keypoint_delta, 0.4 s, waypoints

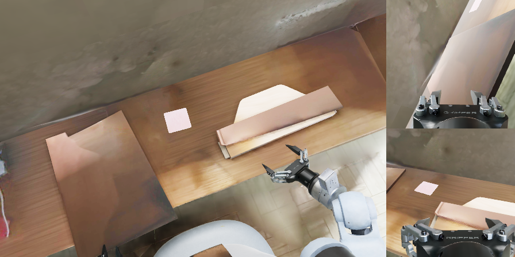R 266 968 241, -49 58 65, 79 -2 62, 103. L -279 1093 -55, -30 32 90, 52 85 -13, 57. Camera 1183, 0 95 32, 100 0 0

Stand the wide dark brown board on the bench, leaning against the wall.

L474580457545470517599460522
